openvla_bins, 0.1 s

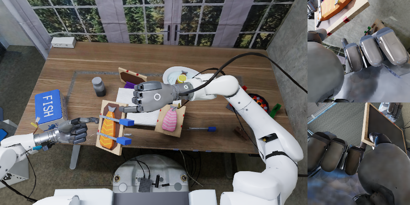R -97 22 656, -85 13 52, 53 25 81, 8, tips -49 -152 232, -50 -168 231, -25 -143 134, -4 -144 128, 9 -151 122. L -230 75 735, 86 -4 -51, 51 18 84, 34, tips -84 137 223, -82 178 223, -40 140 131, -21 144 128, -4 149 121. Camera 986, 1 -50 -86

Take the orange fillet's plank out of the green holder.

128 128 128 128 128 128 0 128 128 128 128 128 128 128 128 128 128 128 128 128 128 128 135 128 127 131 127 125 97 128 128 128 128 128 128 128 128 128 128 128 128 128 128 128
